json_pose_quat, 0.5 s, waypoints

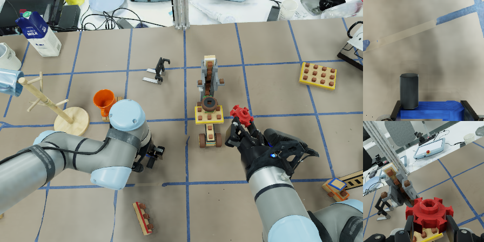R 417 -155 247, 89 7 -45, -15 -89 -42, 43. L 412 134 34, 1 4 -100, 33 94 4, 72. Camera 177 -20 802, 42 4 -91, -2 -100 -5
{"right": {"position": [0.417, -0.155, 0.247], "rotation": [0.146, -0.834, 0.177, -0.501], "gripper": 0.043}, "left": {"position": [0.412, 0.134, 0.034], "rotation": [0.000, -0.166, -0.986, -0.019], "gripper": 0.072}}

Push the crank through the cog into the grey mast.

{"right": {"rotation": [0.145, -0.834, 0.178, -0.501], "gripper": 0.003}, "left": {"position": [0.414, 0.134, 0.044], "rotation": [-0.002, -0.167, -0.986, -0.018], "gripper": 0.032}}
